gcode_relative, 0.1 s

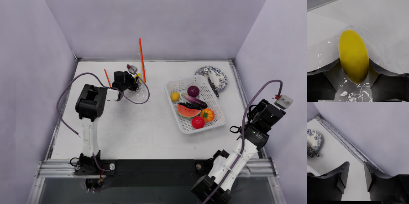R 189 -492 246, 66 -66 -35, -71 -71 0, 34. L 535 121 35, 77 -52 -38, -54 -84 6, 56. Camera -170 2 944, 52 1 -86, 0 -100 -1

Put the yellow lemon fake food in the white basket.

T1 G91 G1 X0.0 Y0.0 Z0.0 A0.0 B0.0 C0.0 S34.4
T2 G91 G1 X-1.9 Y11.7 Z21.9 A-0.1 B-0.2 C0.1 S15.1
